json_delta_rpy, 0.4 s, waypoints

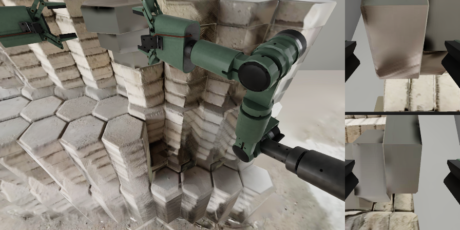R 583 60 1430, 78 62 1, -1 0 100, 75. L 714 288 1426, 46 -89 -1, 0 1 -100, 74. Base. Head -4 42. Camera 103 -7 1548, 75 -4 -66, -5 -100 0

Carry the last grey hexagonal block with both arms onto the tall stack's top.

{"right": {"position": {"x": -2.2, "y": -0.3, "z": -0.3}}, "left": {"position": {"x": -1.9, "y": 0.9, "z": -0.7}, "rotation": {"roll": -0.1, "pitch": 0.0, "yaw": -0.1}, "grip": 1.00}, "head": {"pan": 0.1, "tilt": -0.1}}
